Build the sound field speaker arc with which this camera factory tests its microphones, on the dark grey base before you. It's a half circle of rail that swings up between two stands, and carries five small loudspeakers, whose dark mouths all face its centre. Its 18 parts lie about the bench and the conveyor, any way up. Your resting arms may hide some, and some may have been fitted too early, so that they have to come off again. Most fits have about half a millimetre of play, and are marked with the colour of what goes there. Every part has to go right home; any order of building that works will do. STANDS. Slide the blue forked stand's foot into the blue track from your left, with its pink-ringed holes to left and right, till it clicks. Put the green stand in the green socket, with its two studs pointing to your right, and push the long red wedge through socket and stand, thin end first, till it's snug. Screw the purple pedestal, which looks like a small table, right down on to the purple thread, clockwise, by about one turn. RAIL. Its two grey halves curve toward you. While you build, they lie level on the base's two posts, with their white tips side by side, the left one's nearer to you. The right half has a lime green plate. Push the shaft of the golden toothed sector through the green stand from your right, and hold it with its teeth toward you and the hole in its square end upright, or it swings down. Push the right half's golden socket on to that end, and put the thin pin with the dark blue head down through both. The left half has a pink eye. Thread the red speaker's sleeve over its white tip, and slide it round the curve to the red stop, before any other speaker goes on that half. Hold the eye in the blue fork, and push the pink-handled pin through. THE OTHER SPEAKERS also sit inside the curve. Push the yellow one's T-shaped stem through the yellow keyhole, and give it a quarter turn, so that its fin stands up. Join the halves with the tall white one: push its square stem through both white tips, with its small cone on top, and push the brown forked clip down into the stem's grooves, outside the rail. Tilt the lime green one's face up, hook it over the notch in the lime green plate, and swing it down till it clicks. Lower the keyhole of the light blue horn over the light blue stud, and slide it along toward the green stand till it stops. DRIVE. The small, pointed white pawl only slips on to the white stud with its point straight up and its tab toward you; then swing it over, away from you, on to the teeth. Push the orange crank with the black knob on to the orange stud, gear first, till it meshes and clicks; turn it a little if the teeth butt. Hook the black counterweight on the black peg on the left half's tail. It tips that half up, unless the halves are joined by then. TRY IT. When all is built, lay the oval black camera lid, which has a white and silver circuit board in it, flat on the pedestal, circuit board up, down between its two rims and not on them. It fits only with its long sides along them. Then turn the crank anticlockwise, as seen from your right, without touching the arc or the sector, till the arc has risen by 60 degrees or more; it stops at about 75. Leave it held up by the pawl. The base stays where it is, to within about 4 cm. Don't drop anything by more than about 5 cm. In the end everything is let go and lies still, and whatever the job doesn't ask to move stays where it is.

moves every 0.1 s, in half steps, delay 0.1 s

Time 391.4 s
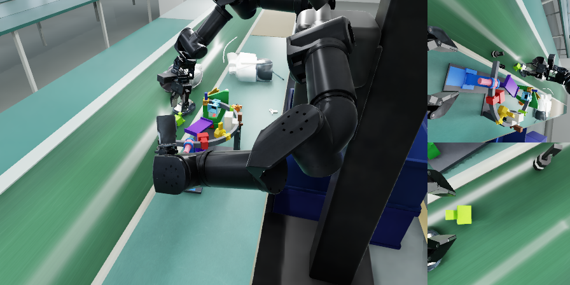C535 R460678576482597485431499572061e530566581 L472646439496555583600497507063e544578362

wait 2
R497522495
R492544492
R495554488
R497548489
R498534493
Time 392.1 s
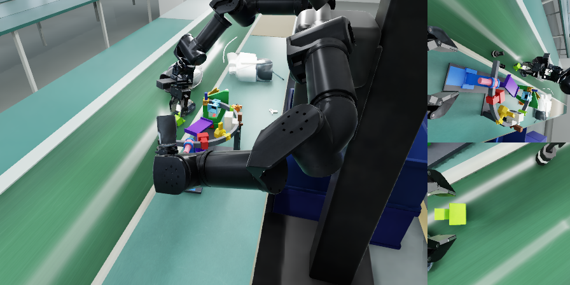C535 R459685575482597485431499572061e529572577 L472647439496555583600497507063e544578362

R498526493
R497518495
R499512496
R499506496
hold
